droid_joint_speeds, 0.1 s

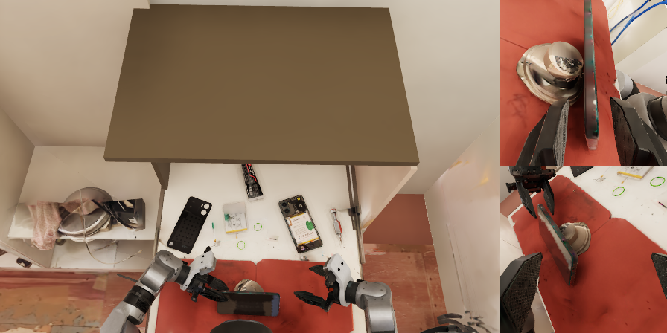R joints -10 -49 -20 -25 38 67 66, 229 -141 125, 30 83 -48, 75 -51 -41, 82. L joints -41 52 -38 8 -41 33 -79, 212 54 61, -30 -87 -40, -83 3 55, 29. Camera 19 -3 1126, 46 0 -89, 1 -100 1

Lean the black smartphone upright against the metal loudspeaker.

[0.00, 0.00, 0.00, 0.00, 0.00, 0.00, 0.00, 0.00, -0.07, 0.21, -0.06, 0.04, -0.09, -0.20, -0.05, 0.63]
